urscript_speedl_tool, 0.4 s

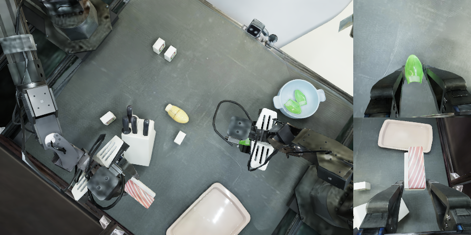R -110 604 -70, 58 66 -47, -61 -3 -79, 36. L 190 701 45, -33 94 10, 25 -2 97, 30. Camera 763, 0 99 15, 100 0 0

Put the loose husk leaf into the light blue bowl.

speedl(in_tool([0.079, -0.076, 0.098, 0.14, -0.02, -0.16]), a=5) # right
rq_move(151) # right
speedl(in_tool([-0.044, 0.092, -0.084, -0.19, -0.02, 0.40]), a=5) # left
rq_move(173) # left
